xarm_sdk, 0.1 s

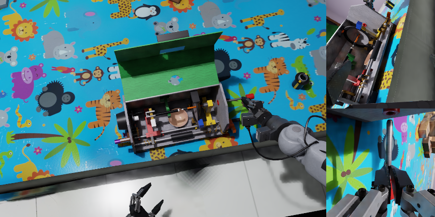R 560 -302 354, 79 19 -58, 59 2 81, 8. L 284 74 303, 65 -75 -11, -51 -33 -79, 100. Camera 105 84 1605, 35 -6 -93, -17 -99 0
right.set_servo_cartesian([560.5, -302.1, 354.3, 125.6, -5.7, 99.7])
right.set_gripper_position(64)
left.set_servo_cartesian([284.3, 73.6, 303.1, -97.8, -36.9, -134.5])
left.set_gripper_position(843)

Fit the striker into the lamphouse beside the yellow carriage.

right.set_servo_cartesian([561.6, -297.0, 355.3, 125.6, -5.7, 100.0])
right.set_gripper_position(0)
left.set_servo_cartesian([284.5, 73.8, 303.2, -97.8, -36.9, -134.4])
left.set_gripper_position(848)
